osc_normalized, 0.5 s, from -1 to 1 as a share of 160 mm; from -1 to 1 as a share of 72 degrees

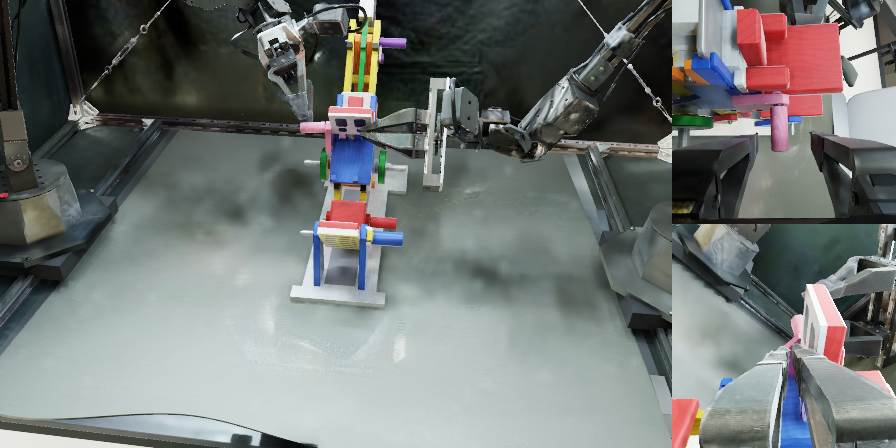R 63 -27 191, -1 100 0, 71 1 71, 0. L 99 66 192, -64 -48 -60, -70 4 71, 39. Camera -745 -87 587, 82 11 -56, 13 -99 0

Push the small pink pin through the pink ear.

[0.000, 0.000, 0.000, 0.002, 0.000, 0.002, 1.00, 0.136, 0.106, 0.124, 0.000, 0.000, 0.000, -0.21]
